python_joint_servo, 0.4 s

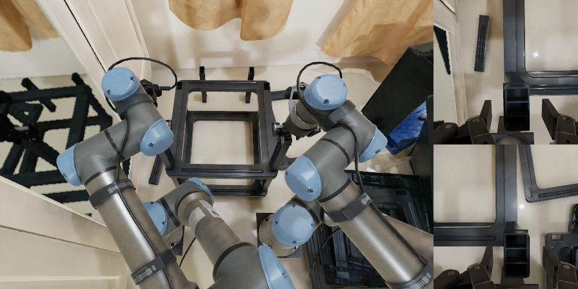R joints -49 -41 -125 -95 82 40, 259 -215 543, 22 1 -98, 1 -100 -1, 54. L joints -54 -43 -124 -95 85 35, 259 214 543, 17 0 -99, 0 -100 0, 55. Camera -145 -7 1245, 47 3 -88, 2 -100 -2
right.servo_j([-0.847, -0.709, -2.184, -1.652, 1.436, 0.694])
right.gripper.move(0.054)
left.servo_j([-0.948, -0.750, -2.162, -1.656, 1.477, 0.604])
left.gripper.move(0.055)

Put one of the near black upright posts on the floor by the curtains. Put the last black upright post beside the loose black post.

right.servo_j([-0.856, -0.707, -2.226, -1.615, 1.441, 0.685])
right.gripper.move(0.014)
left.servo_j([-0.944, -0.743, -2.193, -1.632, 1.477, 0.608])
left.gripper.move(0.014)
